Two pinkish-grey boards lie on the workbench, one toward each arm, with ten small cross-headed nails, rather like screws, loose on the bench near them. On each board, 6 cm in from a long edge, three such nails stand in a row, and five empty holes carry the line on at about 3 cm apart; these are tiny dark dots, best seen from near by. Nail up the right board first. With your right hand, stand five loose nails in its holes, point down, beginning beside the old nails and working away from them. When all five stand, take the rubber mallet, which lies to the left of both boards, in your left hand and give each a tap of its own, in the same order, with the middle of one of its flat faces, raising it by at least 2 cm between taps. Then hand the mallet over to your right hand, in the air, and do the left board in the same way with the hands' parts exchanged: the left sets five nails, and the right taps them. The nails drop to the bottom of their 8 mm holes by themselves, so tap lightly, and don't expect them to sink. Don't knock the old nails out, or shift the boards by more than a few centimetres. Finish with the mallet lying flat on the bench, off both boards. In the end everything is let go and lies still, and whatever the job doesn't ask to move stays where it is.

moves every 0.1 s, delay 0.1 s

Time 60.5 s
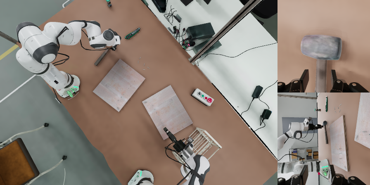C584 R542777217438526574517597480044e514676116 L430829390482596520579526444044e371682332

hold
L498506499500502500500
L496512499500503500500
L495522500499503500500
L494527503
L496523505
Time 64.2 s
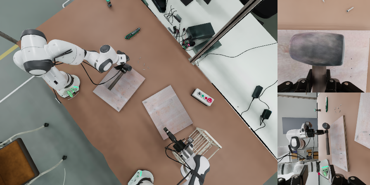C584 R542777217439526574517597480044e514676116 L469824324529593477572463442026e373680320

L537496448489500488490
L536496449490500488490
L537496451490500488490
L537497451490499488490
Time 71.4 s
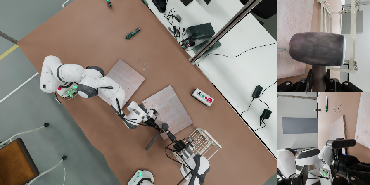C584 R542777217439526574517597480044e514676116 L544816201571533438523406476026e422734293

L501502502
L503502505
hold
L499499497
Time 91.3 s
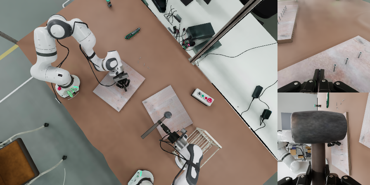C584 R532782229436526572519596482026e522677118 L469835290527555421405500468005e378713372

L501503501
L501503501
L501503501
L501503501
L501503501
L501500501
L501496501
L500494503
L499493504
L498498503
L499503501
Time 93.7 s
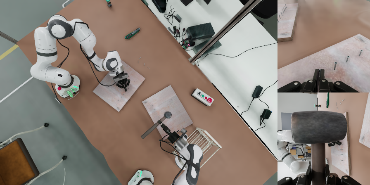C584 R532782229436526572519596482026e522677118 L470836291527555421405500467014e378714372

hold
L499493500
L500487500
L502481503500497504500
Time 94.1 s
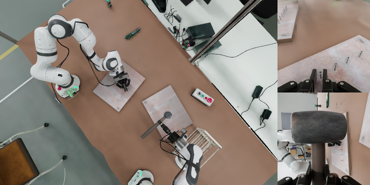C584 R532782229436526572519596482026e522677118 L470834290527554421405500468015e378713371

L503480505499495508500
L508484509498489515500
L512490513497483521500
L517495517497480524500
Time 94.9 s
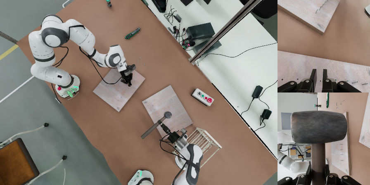C584 R532782229436526572519596482026e522677118 L481827304530565430457444429015e381698355

L519500519495475524500
L519500519495474524500
L518501519495474523500
L518501518494474522500
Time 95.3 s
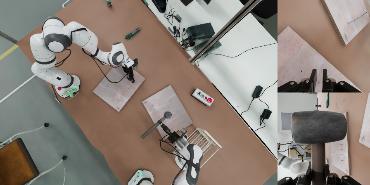C584 R532782229436526572519596482026e522677118 L488828312532570436502432427015e385697350

L518501518494473522500
L519502519494473522500
L519501518494473521500
L519501518494472520500
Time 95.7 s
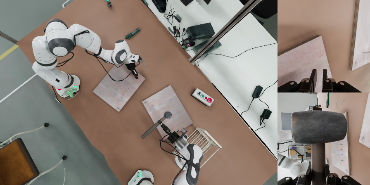C584 R532782229436526572519596482026e522677118 L495829320534575443553435445015e390697345

L518502519494471519500
L519502519494471519500
L519503518494471518500
L520504519493470517500
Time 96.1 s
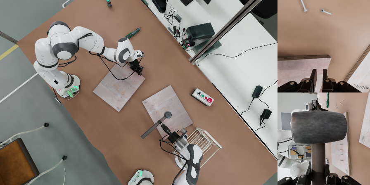C584 R532782229436526572519596482026e522677118 L503830329536580452588454489015e395699341

L520504519493469516500
L520504519493469516500
L520503518493469515500
L520505518493469514500
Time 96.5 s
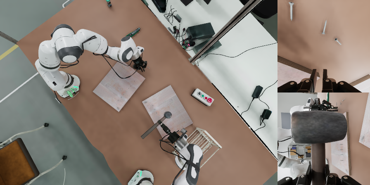C584 R532782229436526572519596482026e522677118 L510832336537583459592474531015e399702339

L519506519493469513500
L518508517493471512500
L517509515493474510500
L513513511496481507500
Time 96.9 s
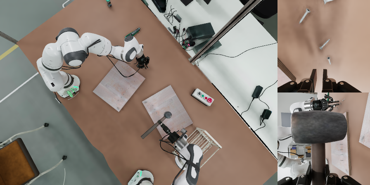C584 R532782229436526572519596482026e522677118 L516836344539586466571496570015e404706336

L510515508498488504500
L506512502499494502500
L504509501
L502504500
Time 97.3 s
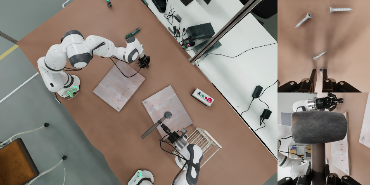C584 R532782229436526572519596482026e522677118 L518841346538587468564500577015e408710335

L502502500
L500500500
hold
hold
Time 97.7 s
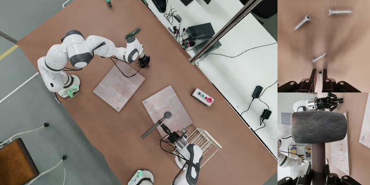C584 R532782229436526572519596482026e522677118 L518842346538587468564500577015e408710336

hold
hold
L501500499
L502500498
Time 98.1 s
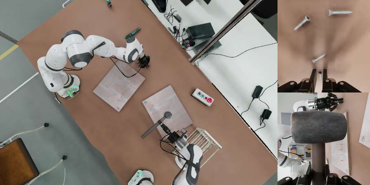C584 R532782229436526572519596482026e522677118 L518842346539587469564500577015e408710336

L502501498500500501484
L502501499500500501484
L502501499500500500487
L501501500500500500495
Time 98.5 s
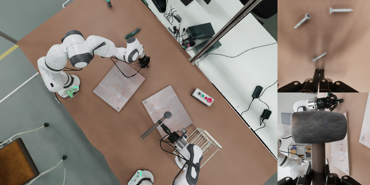C584 R532782229436526572519596482026e522677118 L519842346538587469564500577005e408710335

L501501500500500500495
L501501500500500500495
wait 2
L500495499
L500489499500501500495
L496482495502508497495
L492479492504514495495
L486483487506522491495
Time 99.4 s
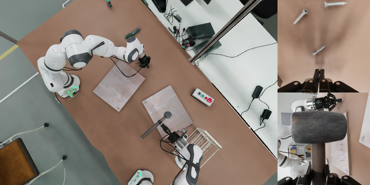C584 R532782229436526572519596482026e522677118 L518837344538586467572495570005e406707336

L484487484507528488495
L483489482507530486495
L483490482508530484495
L483491481508530483495
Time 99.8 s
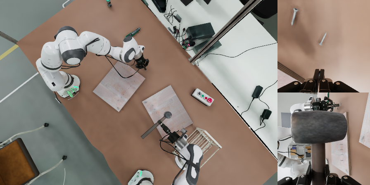C584 R532782229436526572519596482026e522677118 L511833337539583460591472530005e400703339

L483493482508530483495
L483493482509530483495
L483492482509529482495
L483493481508528481495
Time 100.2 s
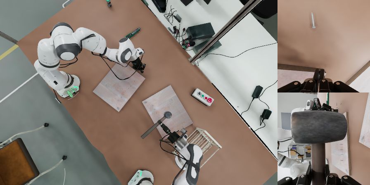C584 R532782229436526572519596482026e522677118 L503831328540578452580445477005e394700344

L483494482508528481495
L483495483509528480495
L483494481509527479495
L483495482509526478495
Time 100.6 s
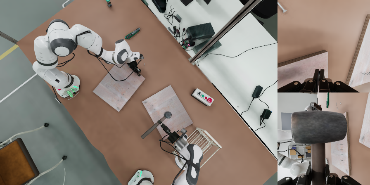C584 R532782229436526572519596482026e522677118 L496829320541573445543432441005e388699349

L483496483509527478495
L484496483509526478495
L484496482509525478495
L483497482509525476495
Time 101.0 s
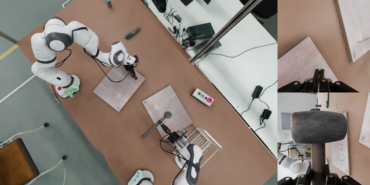C584 R532782229436526572519596482026e522677118 L489828313541568439492436424005e383700355

L482498482509524476495
L483498483509523475495e487506516
L483497482509523475495e487506515
L484497481509523475495
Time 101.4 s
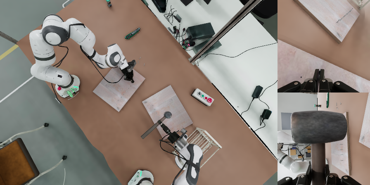C584 R532782229436526572519596482026e522677118 L482827305541561432443459428005e377704364

L483499483509522474495
L483502486509519475495
L484503485508518477495
L489504488506513483495
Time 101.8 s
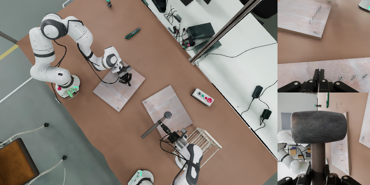C584 R532782229436526572519596482026e522677118 L476828299542555428418490444005e373709371

L493507492504509488495
L496509497503505493495
L497510499501502498495
L499506500
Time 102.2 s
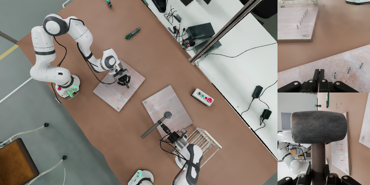C584 R532782229436526572519596482026e522677118 L474831297542553427413501451005e372715376

L501502499
hold
hold
hold
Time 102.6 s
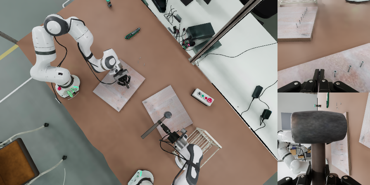C584 R532782229436526572519596482026e522677118 L474832297542554427413501451005e373716376

hold
L499502501
L499503501
L500505501
L500506500
L501507500
L500506500
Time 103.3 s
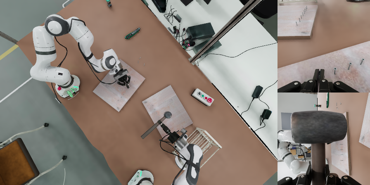C584 R532782229436526572519596482026e522677118 L474834297542554427413501451005e373717377

L501505499
L501506499
L501506499
L501502499
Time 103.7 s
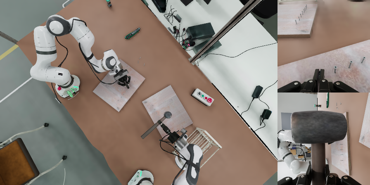C584 R532782229436526572519596482026e522677118 L475836296542554427413501451005e374719377

hold
hold
L500499500500500499514
L500499500500500499510
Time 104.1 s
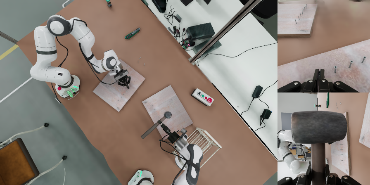C584 R532782229436526572519596482026e522677118 L475836297542554427413501451010e374719377

L500499500500500500510
hold
L499494500
L499488499
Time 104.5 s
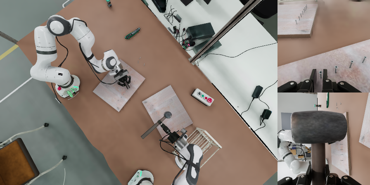C584 R532782229436526572519596482026e522677118 L475834296542554427413502451015e373717376

L500481503499499503500
L501479506498497506500
L504484513496492514500
L506490518494489520500
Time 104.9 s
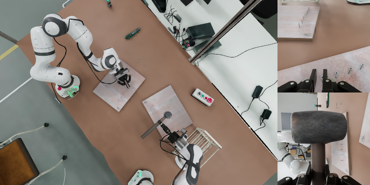C584 R532782229436526572519596482026e522677118 L475828299541556427417490446015e373709371

L509495523494487524500
L511498526493484527500
L510500526494483528500
L509501526494483527500
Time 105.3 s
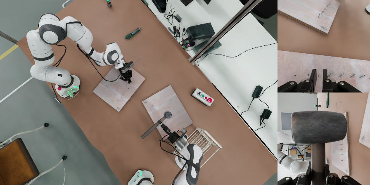C584 R532782229436526572519596482026e522677118 L480826311534564431447452430015e378699358

L509502527495483527500
L509503527495482527500
L510503527496481527500
L511502527496481526500
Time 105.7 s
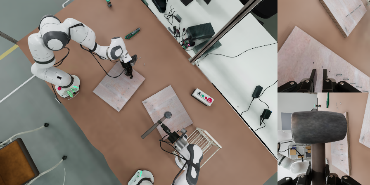C584 R532782229436526572519596482026e522677118 L483827323526571435493434425015e383697352

L510503527497481526500
L510503527498480526500
L510504527499479525500
L511504526499479525500
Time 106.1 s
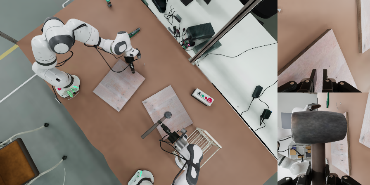C584 R532782229436526572519596482026e522677118 L487828333519577439535436431015e388699350

L510505527499478525500
L511505527500478525500
L511505527501478524500
L511505527501477523500
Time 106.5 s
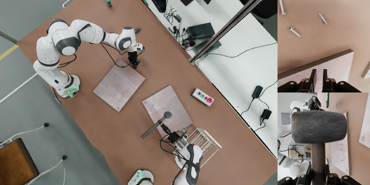C584 R532782229436526572519596482026e522677118 L490831344510582443576457452015e394703349

L511506527502476523500
L509508527502477523500
L510509524503480520500
L510511522503482517500
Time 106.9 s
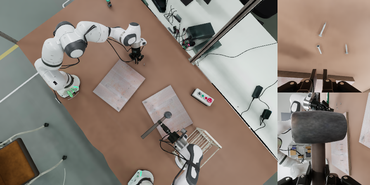C584 R532782229436526572519596482026e522677118 L494834355502585448598487482015e401710348

L506514515502487512500
L504515509501492507500
L503513504501496503500
L502510502
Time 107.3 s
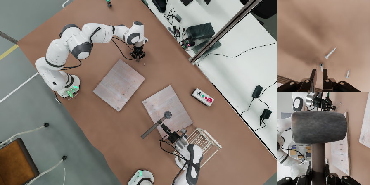C584 R532782229436526572519596482026e522677118 L496841359498587450600500496015e405716349

L502505500
L501503501
L501502501
L501502501
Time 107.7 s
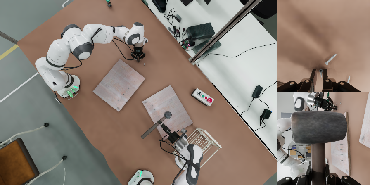C584 R532782229436526572519596482026e522677118 L496842359498587450600500496015e406717349

L502502500
L502503500
L501503500
L501503500
L501503500
L501503500
L501503501
L501503500
L501503500
L501503500
L501502500
L501500500
L501501500500500500484
L501501500500500500484
L501501500500500500487
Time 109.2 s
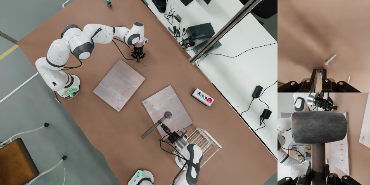C584 R532782229436526572519596482026e522677118 L496842359498587450600500496005e406717349

L501501500500500500495
L501501500500500500495
L501501501500500500495
hold
hold
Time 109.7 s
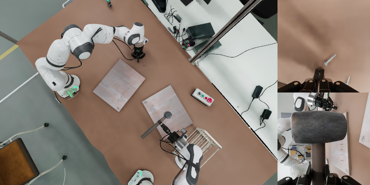C584 R532782229436526572519596482026e522677118 L496842359498587450600500496005e406717349

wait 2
L500495500
L500489500500501500495
L498482495499507496495
L496478490498513492495
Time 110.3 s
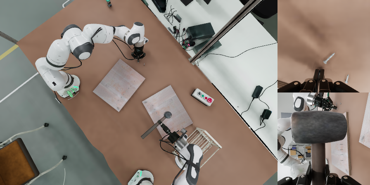C584 R532782229436526572519596482026e522677118 L496838358498586450599496489005e405715349

L493482483496520487495
L492487479494526484495
L492491477493528482495
L492491477494528480495
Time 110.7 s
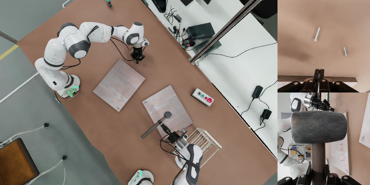C584 R532782229436526572519596482026e522677118 L494833350498582443583470454005e401711350

L491491477494528479495
L491491477494528479495
L492493477494527478495
L491494477494527477495
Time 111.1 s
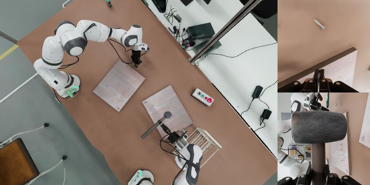C584 R532782229436526572519596482026e522677118 L491831341498578438549446431005e398710352

L491494477494526477495
L492493477494526477495
L493493477494525476495
L492495477494525475495
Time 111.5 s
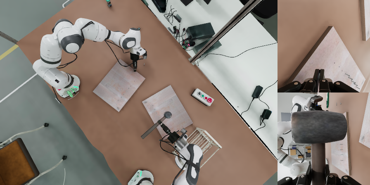C584 R532782229436526572519596482026e522677118 L488829331499573432498432427005e394709355

L491496477494524474495
L492496478494524475495
L492496477495524474495
L493496477495523473495
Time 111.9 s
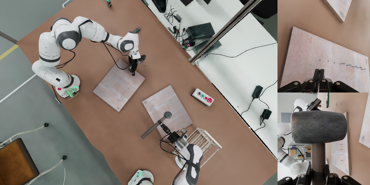C584 R532782229436526572519596482026e522677118 L485828322499567426447437444005e391710360

L492496477494522473495
L491497478494522473495
L492498478495521472495
L492498477495521471495
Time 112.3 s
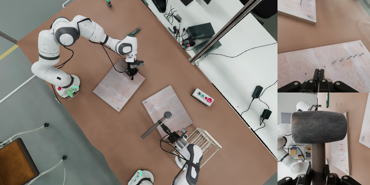C584 R532782229436526572519596482026e522677118 L482828312500561420411464472005e388713365

L492499479495519473495
L494501482495517476495
L495505487496512482495
L496506489498508487495
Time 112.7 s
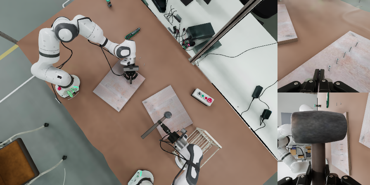C584 R532782229436526572519596482026e522677118 L479829304500555416400496498005e385718370

L498507495499504492495
L498507498500502497495
L499504501
hold
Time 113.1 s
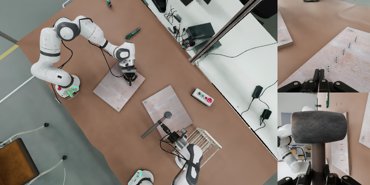C584 R532782229436526572519596482026e522677118 L479832303500554416400503501005e385721372

L500497500
L499498499
L499498500
L499498500
hold
